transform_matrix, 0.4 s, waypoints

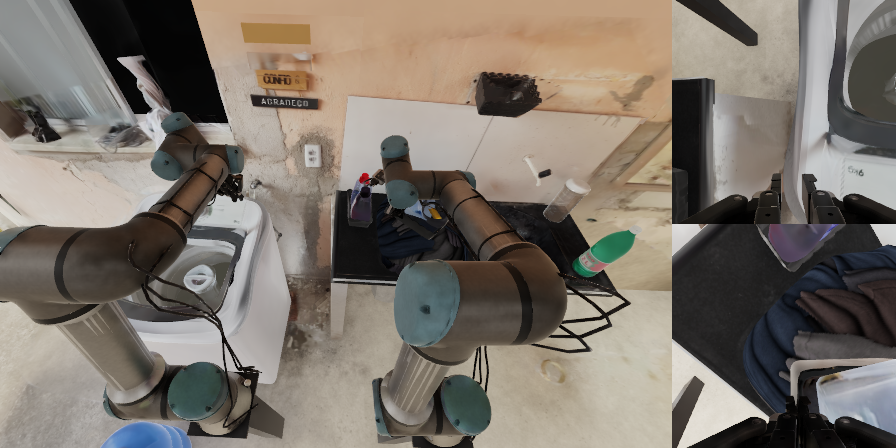R 564 -215 313, 8 -25 -96, 72 -66 23, 4. L 592 363 333, 2 -31 -95, -2 95 -31, 20. Camera -104 -2 1078, 62 1 -78, 4 -100 2
right matrix: 0.693 0.717 0.076 0.564 0.709 -0.658 -0.255 -0.215 -0.133 0.230 -0.964 0.313; gripper: 0.004
left matrix: -1.000 -0.022 0.017 0.592 -0.026 0.950 -0.311 0.363 -0.009 -0.312 -0.950 0.333; gripper: 0.020

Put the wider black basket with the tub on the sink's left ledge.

right matrix: 0.970 0.231 -0.080 0.608 0.203 -0.943 -0.263 -0.054 -0.136 0.238 -0.962 0.311; gripper: 0.000
left matrix: -1.000 -0.022 0.017 0.592 -0.027 0.950 -0.310 0.363 -0.009 -0.310 -0.951 0.333
